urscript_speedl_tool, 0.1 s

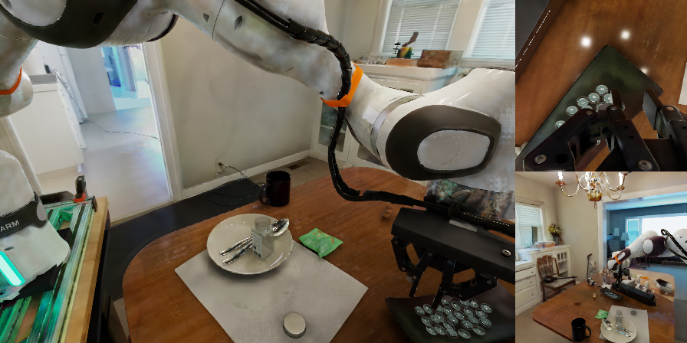R 272 379 280, -4 100 -7, -73 2 68, 29. Camera 485, -1 46 89, 100 2 0

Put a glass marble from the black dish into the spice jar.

speedl(in_tool([-0.022, -0.026, 0.006, 0.00, 0.00, 0.00]), a=5)
rq_move(170)
